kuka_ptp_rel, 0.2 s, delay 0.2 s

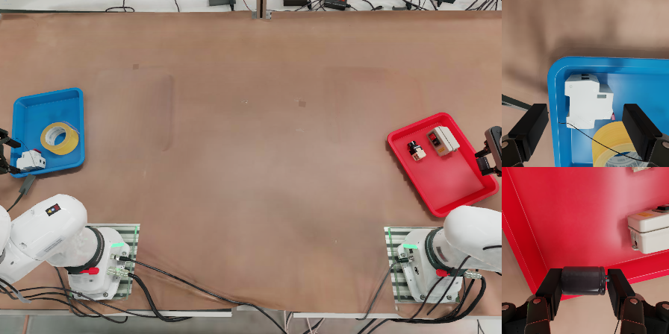R joints -19 -22 -21 -170 -14 150 -124, 265 -712 107, 1 1 -100, 99 13 1, 47. L joints 41 5 6 -149 -5 154 -53, 299 847 71, 1 0 -100, 97 23 1, 83. Camera -51 21 1033, 31 2 -95, 0 -100 -2

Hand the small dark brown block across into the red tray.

R: PTP_REL {A1 -0.01, A2 -0.15, A3 -0.01, A4 -0.05, A5 -0.08, A6 -0.14, A7 0.06}
R: GRIP(6.9)
L: PTP_REL {A1 -0.02, A2 0.00, A3 0.06, A4 -0.04, A5 -0.04, A6 0.03, A7 0.07}
